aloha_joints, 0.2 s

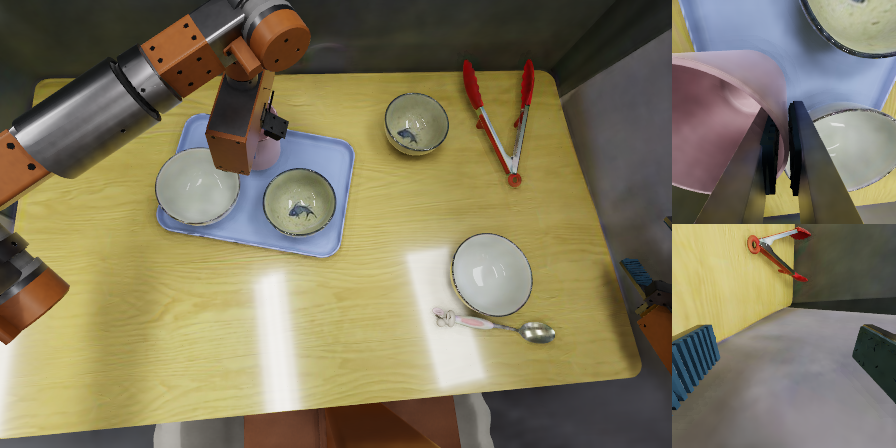R joints -142 102 -97 142 -1 -23 76, 303 -387 138, 92 0 -39, 39 0 92, 88. L joints -131 -88 150 -84 -32 107 43, 505 178 101, 1 10 -100, -97 23 1, 6. Camera 207 105 629, 30 -9 -95, -8 -99 7
[-2.278, -1.540, 2.611, -1.458, -0.564, 1.873, 0.756, 0.07, -2.486, 1.785, -1.696, 2.472, -0.012, -0.404, 1.333, 1.00]

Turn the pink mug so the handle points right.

[-2.305, -1.464, 2.675, -1.505, -0.618, 1.807, 1.073, 0.00, -2.486, 1.785, -1.696, 2.472, -0.012, -0.404, 1.333, 1.00]
